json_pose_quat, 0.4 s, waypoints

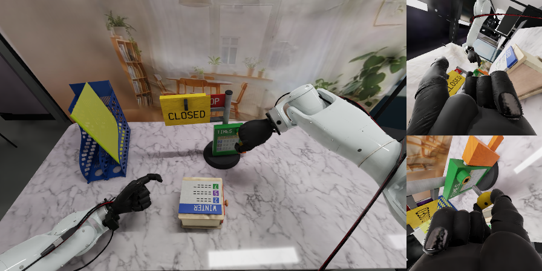R 520 -165 202, 10 -1 -99, 7 -100 2, 40, tips 11 -110 202, 15 -165 200, -3 -121 122, 12 -123 89, 27 -118 103. L 342 140 214, 15 -68 72, 52 -57 -64, 57, tips -30 98 222, -29 166 205, -22 118 121, -8 119 114, 8 117 107. Camera 90 -12 704, 68 0 -73, 0 -100 0
{"right": {"position": [0.520, -0.165, 0.202], "rotation": [0.008, 0.998, 0.037, 0.051], "gripper": 0.040, "thumb": [0.011, -0.110, 0.202], "index": [0.015, -0.165, 0.200], "middle": [-0.003, -0.121, 0.122], "ring": [0.012, -0.123, 0.089], "little": [0.027, -0.118, 0.103]}, "left": {"position": [0.342, 0.140, 0.214], "rotation": [0.277, 0.034, 0.372, -0.886], "gripper": 0.057, "thumb": [-0.030, 0.098, 0.222], "index": [-0.029, 0.166, 0.205], "middle": [-0.022, 0.118, 0.121], "ring": [-0.008, 0.119, 0.114], "little": [0.008, 0.117, 0.107]}}

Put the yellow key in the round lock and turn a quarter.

{"right": {"position": [0.524, -0.163, 0.202], "rotation": [0.008, 0.998, 0.038, 0.051], "gripper": 0.000, "thumb": [0.011, -0.110, 0.203]}, "left": {"position": [0.354, 0.144, 0.222], "rotation": [0.240, -0.116, 0.362, -0.893], "gripper": 0.061}}
